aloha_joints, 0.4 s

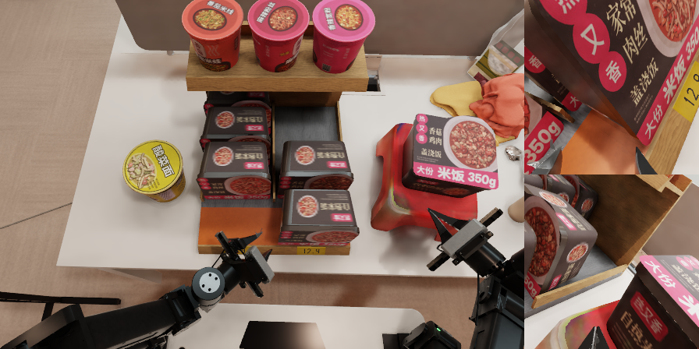R joints -39 48 27 -3 -74 -53, 266 -296 209, 79 60 -15, 59 -65 48, 0. L joints -54 74 8 50 -12 27, 215 52 89, 69 -66 -29, -71 -55 -44, 43. Camera 60 46 873, 39 1 -92, 3 -100 0
[-0.945, 1.285, 0.132, 0.870, -0.215, 0.470, 0.49, -0.673, 0.840, 0.476, -0.051, -1.297, -0.928, 0.00]

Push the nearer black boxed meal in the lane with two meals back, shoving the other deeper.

[-1.126, 1.277, 0.225, 0.645, -0.499, 0.259, 0.50, -0.809, 0.993, 0.703, -0.333, -1.381, -0.981, 0.00]
